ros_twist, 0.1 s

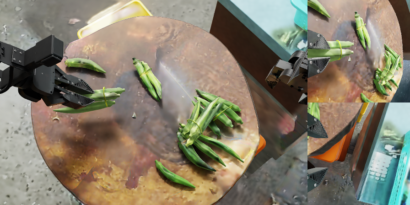R 401 -348 272, 18 -18 -97, -70 -71 0, 60. L 505 88 222, -9 -63 -77, -99 14 1, 17. Camera 148 11 957, 39 -9 -92, -21 -98 0

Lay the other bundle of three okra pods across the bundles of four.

right_twist: {linear: {x: 0.000, y: 0.000, z: 0.000}, angular: {x: 0.00, y: 0.00, z: 0.00}}
right_gripper: {position: 0.061}
left_twist: {linear: {x: -0.025, y: -0.049, z: 0.063}, angular: {x: 0.01, y: -0.06, z: 0.26}}
left_gripper: {position: 0.011}
